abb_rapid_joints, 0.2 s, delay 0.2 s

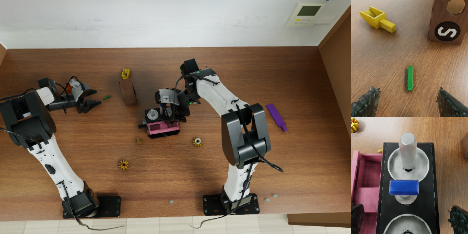R joints 18 110 83 -54 -41 -77, 329 -18 128, -11 65 -75, 99 16 -1, 83. L joints 24 133 85 -35 63 83, 451 295 37, 43 -78 -45, -88 -47 -2, 58. Camera -46 -36 878, 43 -2 -90, -2 -100 2
T_ROB_R: MoveAbsJ [18.5,110.1,82.8,-54.2,-40.9,-77.1], vmax, fine, tool0;
T_ROB_R: g_MoveTo 83.1;
T_ROB_L: MoveAbsJ [24.4,133.2,85.4,-35.0,62.8,83.2], vmax, fine, tool0;
T_ROB_L: g_MoveTo 57.8;

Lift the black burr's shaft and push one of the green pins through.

T_ROB_R: MoveAbsJ [15.4,108.7,89.3,-64.0,-41.4,-81.2], vmax, fine, tool0;
T_ROB_R: g_MoveTo 83.9;
T_ROB_L: MoveAbsJ [21.4,135.8,82.8,-24.8,62.3,76.6], vmax, fine, tool0;
T_ROB_L: g_MoveTo 58.2;
